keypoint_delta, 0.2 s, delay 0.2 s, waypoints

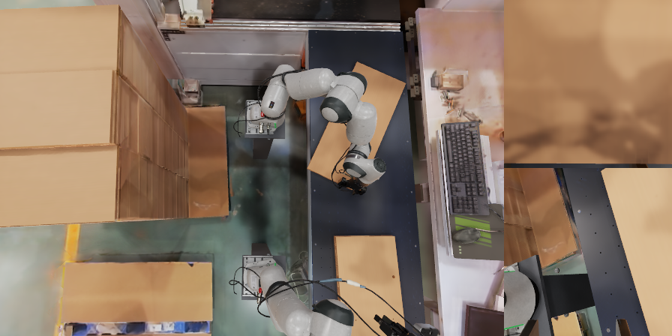R 533 1170 -447, -44 82 37, 80 54 -25, 57. L 541 1508 105, -11 96 -26, 90 -2 -44, 81. Camera 1513, 0 99 15, 100 0 0

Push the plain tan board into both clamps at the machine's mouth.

R499500500498497501505502498 L541503572495504509503500505
